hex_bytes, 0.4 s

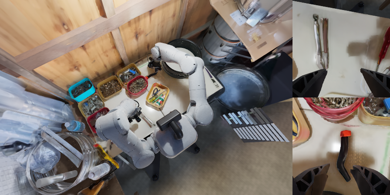R 72 1142 630, -11 99 -8, -61 0 79, 42. L -84 1123 192, 9 99 -10, -74 0 -67, 56. Camera 1258, 0 95 31, 100 0 0

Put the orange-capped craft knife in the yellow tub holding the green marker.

7D28438198008008007758008008008008008004A9
